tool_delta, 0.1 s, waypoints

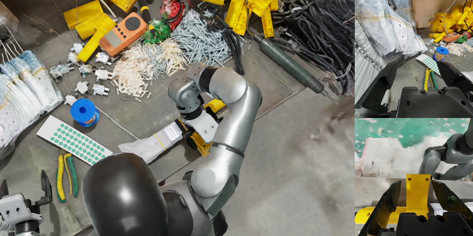R 77 993 181, 37 78 -51, -82 2 -57, 64. L -347 902 74, -24 29 92, 97 1 25, 82. Camera 1048, 0 97 24, 100 0 0

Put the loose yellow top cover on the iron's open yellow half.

R502500501499500501504 L500500500
